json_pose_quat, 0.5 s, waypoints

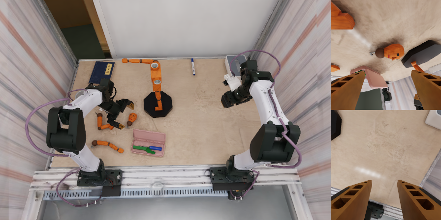R 300 -313 181, 24 9 -97, 34 -94 0, 50. L 283 190 81, -1 -48 -88, 87 -43 23, 93. Camera -171 4 939, 50 -1 -87, -2 -100 0
{"right": {"position": [0.300, -0.313, 0.181], "rotation": [0.023, -0.977, -0.172, -0.126], "gripper": 0.050}, "left": {"position": [0.283, 0.190, 0.081], "rotation": [0.211, 0.836, 0.490, -0.130], "gripper": 0.093}}

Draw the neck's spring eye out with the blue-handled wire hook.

{"right": {"rotation": [0.023, -0.977, -0.171, -0.126], "gripper": 0.049}, "left": {"position": [0.223, 0.175, 0.101], "rotation": [0.181, 0.954, 0.229, -0.062]}}
